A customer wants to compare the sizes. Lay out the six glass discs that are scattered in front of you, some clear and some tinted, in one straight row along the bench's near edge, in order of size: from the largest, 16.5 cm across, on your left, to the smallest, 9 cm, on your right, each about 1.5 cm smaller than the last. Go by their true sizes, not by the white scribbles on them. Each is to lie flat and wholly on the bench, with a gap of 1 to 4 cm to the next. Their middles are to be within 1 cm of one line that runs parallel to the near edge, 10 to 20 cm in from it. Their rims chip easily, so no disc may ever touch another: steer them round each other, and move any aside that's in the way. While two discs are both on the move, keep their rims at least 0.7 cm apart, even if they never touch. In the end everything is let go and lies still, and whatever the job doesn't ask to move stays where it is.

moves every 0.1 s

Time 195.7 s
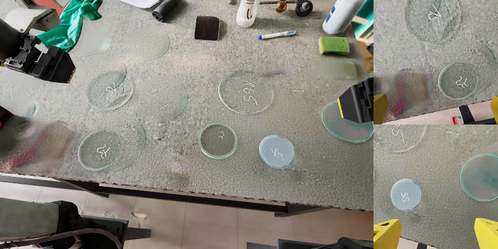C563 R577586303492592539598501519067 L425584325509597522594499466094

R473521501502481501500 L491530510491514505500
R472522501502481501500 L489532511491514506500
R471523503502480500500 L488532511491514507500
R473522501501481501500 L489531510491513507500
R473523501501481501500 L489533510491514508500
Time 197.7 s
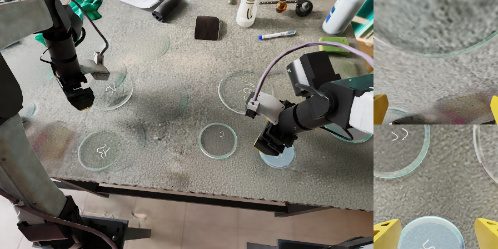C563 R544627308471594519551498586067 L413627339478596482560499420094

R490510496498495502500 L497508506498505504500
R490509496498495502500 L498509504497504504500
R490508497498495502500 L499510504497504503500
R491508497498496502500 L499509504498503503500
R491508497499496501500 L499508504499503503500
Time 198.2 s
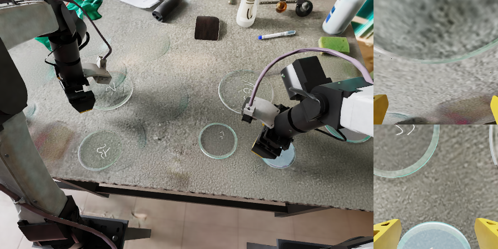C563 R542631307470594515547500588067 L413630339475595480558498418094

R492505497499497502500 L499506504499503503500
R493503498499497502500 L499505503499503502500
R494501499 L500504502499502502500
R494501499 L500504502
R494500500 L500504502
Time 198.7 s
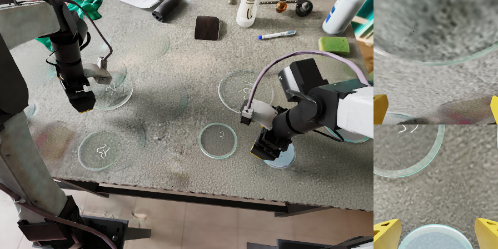C563 R542632306470594514546501589067 L413631339474594480557498418094

R494500500 L500504502
R495500500 L500503502
R496499500 L500502502
R498499501 L499500502
hold
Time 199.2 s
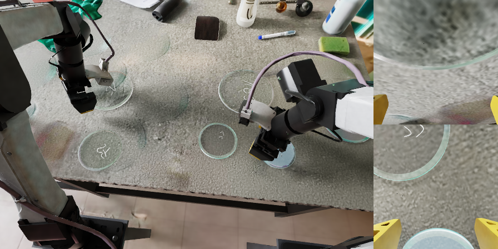C563 R541632306468594513545502589067 L413632339473594479556498417094

L500499502
hold
hold
L500499502
L500499502
L500499502
L500499502
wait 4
R500509501 L500509500
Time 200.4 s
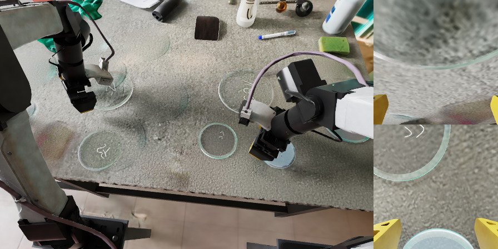C563 R540632306468594514545502590067 L413632340472594480556499417094

R500518501 L500519500
R501522497 L500522497
R503523491497501499500 L501522490496500499500
R502515492 L501515488495500499500
R502509492 L501509488496500499500
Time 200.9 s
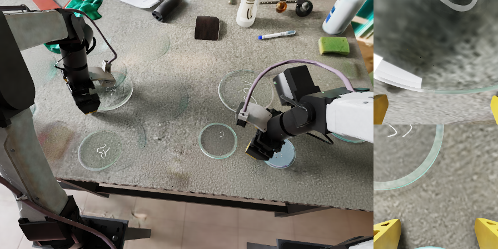C563 R540637308467593517544500590067 L412637342472594483556501417094

R503507491497500499500 L501506489497500500500
R503507491497500498500 L501506489497500500500
R503507492497500498500 L501505490497500499500
R503507492497501498500 L501504490497500499500
R506508490497500499500 L504506492497500499500
R509509489497500499500 L506509494497500499500
R516508485497500498500 L513508499
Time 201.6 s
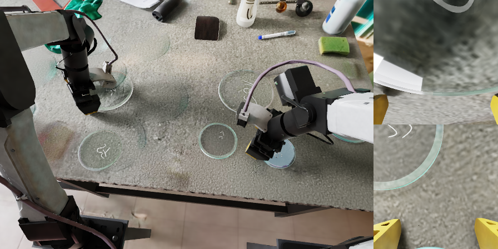C563 R540637308466593517544500590067 L413638342471594483555501416094

R523507481497500498500 L519507503497499499500
R529506480497496497500 L525507509498500498500
R532506482497492497500 L528507513500500497500
R533506483497490496500 L529507515501499496500
R534506484498490496500 L530507514501498496500
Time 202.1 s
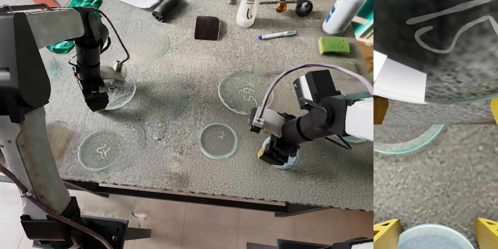C563 R547637304463592514536501593067 L419638345467593481550500413094

R535506485498492495500 L531507515501497495500
R535506485498493495500 L531507515501497495500
R535506485498495495500 L531507514501496495500
R536506486498497495500 L530507514501495495500
R536506486498499495500 L530507514501495495500
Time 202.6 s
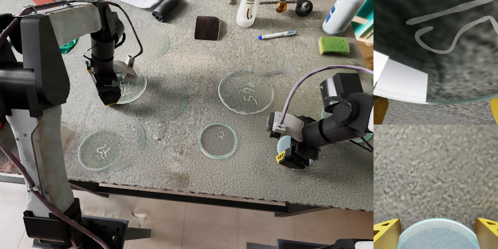C563 R558637302461591512529500596067 L427638350467593481549500413094

R535506485497500495500 L530507514502494495500
R535506485497502495500 L528507512501494495500
R536506485497503494500 L526507511501494495500
R536506485497505494500 L521505508501495495500
R536506484497507494500 L517502506501495496500
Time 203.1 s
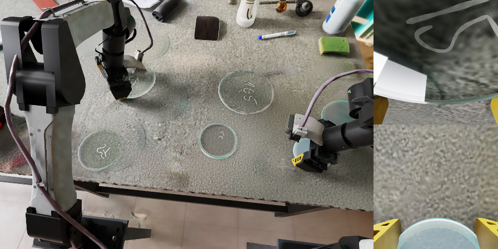C563 R568637300460590514534500594067 L434638355468593482551501414094

R537506482496509493500 L514503504501496496500
R537506481496510493500 L511503503501496496500
R536506480495510493500 L509503502500496496500
R535506479495510493500 L508503502500497496500
R535506478495506493500 L508503501500497497500
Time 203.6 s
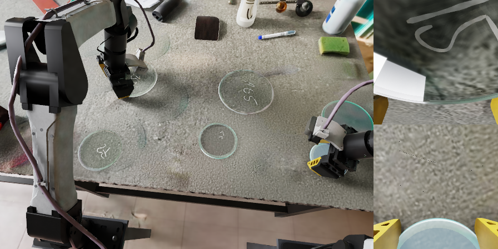C563 R578637297462590520546500589067 L435638355469593482552501415094

R535507477495504493500 L508503501500497497500
R535507477495499493500 L507503501500498497500
R534507478495494493500 L505503500
R532507480495491493500 L504503499
R532507483495490492500 L503503499
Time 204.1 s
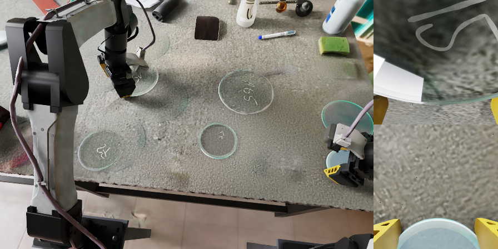C563 R587637292461590520545500589067 L436638356471594482554501416094

R530508484495491492500 L503503498
R528507486495492491500 L502503499
R527508486495492491500 L502503498
R526508486495493491500 L502503498
R526508487495493491500 L502503498
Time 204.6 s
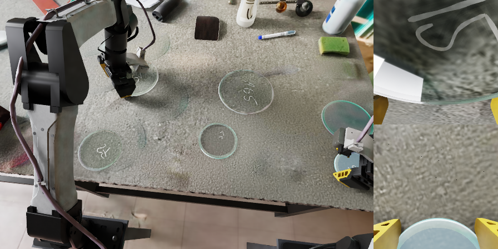C563 R591637291459589518539500592067 L437638356471594482554501416094

R524508487494494491500 L502503498
R524506487494494491500 L502503498
R524505487494495490500 L502503498
R523505488494496490500 L502503498
R521506489494497491500 L502503498
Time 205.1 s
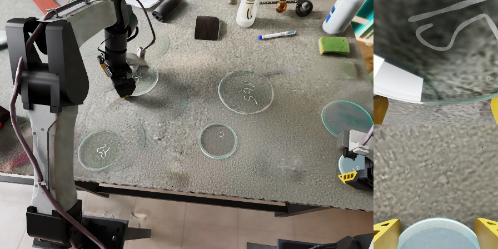C563 R593637289459590516534499594067 L437638356471594482554500416094

R519505490494498492500 L501502498
R518505491495499492500 L502502498
R517505491495499492500 L502503498
R517505491495499492500 L502503499
R517505491495499492500 L502502498
R517505491495499492500 L501502498
R512488501499499493509 L490483497499500505500
R506471510503499494509 L479464495500500510500
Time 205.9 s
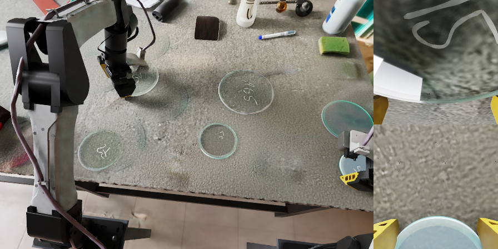C563 R594637289461591514533500594073 L437637354471594479554498416094

R504460515506499493505 L477452498503500510500
R501451519509500493500 L476445506508500509500
R493459517508501495500 L476450505510503508500
R485470514506501497500 L478456501511506507500
R473477513504501499500 L477461493510510507500
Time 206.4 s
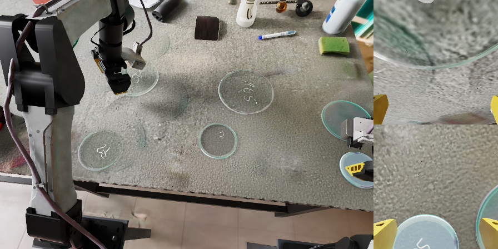C563 R591626294466592518529492596075 L435629352469593481553500415094

R465480513503501501500 L475465486507513507500
R459482512502502502500 L474468483505516507500
R469487507501503502500 L476471488505513507500
R469490506501504502500 L476472488505514507500
R466491508501503502500 L476475486505514507500
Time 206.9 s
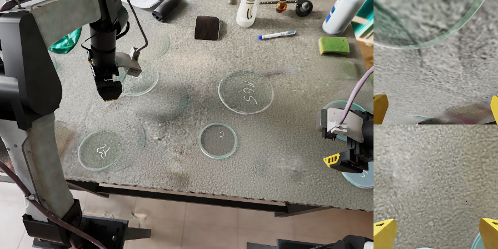C563 R578622297465592517525492596075 L433626347468594488541502409094

R459491509501502502500 L475475483504516507500
R468492506501503502500 L476474487504513507500
R469492506501504502500 L475476487505513508500
R466492507501504502500 L475479485505514507500
R460491508501503502500 L473479481504515508500
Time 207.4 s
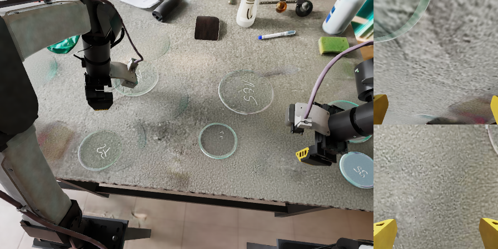C563 R561621301462591516521491597075 L431625339467594496523504403094

R470492505500504502500 L475478485504512507500
R471492505500504501500 L474479485504512507500
R468491508500504501500 L474481484504513507500
R461491510501503501500 L473481480504515508500
R472491510501504500500 L475481485504512508500
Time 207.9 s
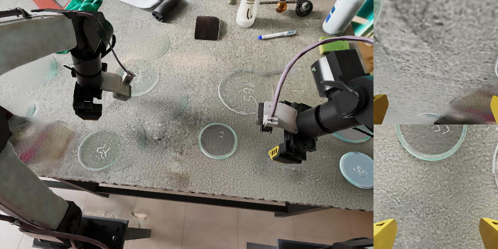C563 R545621302460591514518493598075 L428624333468595503506506400094

R472490513500504500500 L475481484504512508500
R468489516501504500500 L475484483504513508500
R461488518502503501500 L474484479503514508500
R471489515502503501500 L476483484503512507500
R471488515502504501500 L476488482502512507500
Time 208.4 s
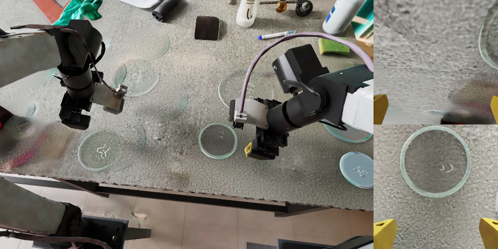C563 R532621304460591512516495599075 L425623327469594510490508401094

R467488517502503500500 L476494479501513507500
R459487518502502500500 L477498473499514507500
R470488516502503501500 L480495480500511506500
R471491514501503500500 L481499480500512505500
R467494514500502499500 L480505478499512505500
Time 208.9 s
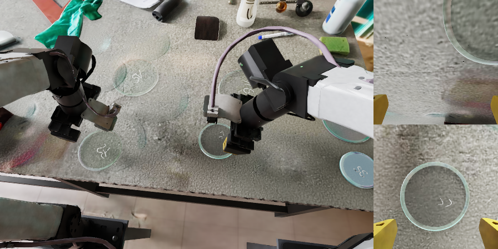C563 R518621307460591510514496599075 L421627319469594514474506403094

R459496514 L479509472497513505500
R462502512499501499500 L482507475497511505500
R469506511499502498500 L484503481498509505500
R475507511500503499500 L486500487499506505500
R479505511501503499500 L486499489500504505500
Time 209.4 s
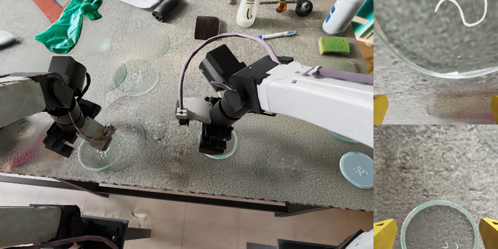C563 R505627308463593504511500599075 L419633311471595511462500407094

R482501511501503500500 L487497491501502505500
R486499511501502500500 L487494493502501505500
R489499509 L487492496502500505500
R491499508502502500500 L487491497503499505500
R492499508502502499500 L487491497503499505500
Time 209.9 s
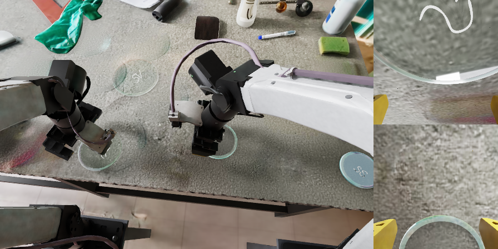C563 R501630308465594502511502599075 L419633310472595511460499408094

R492500507 L487491497503499505500
R492500508501502500500 L489493498502499504500
R493498508 L492496498501500504500
R494496509 L494499498500500503500
R494493509503501501500 L496499499
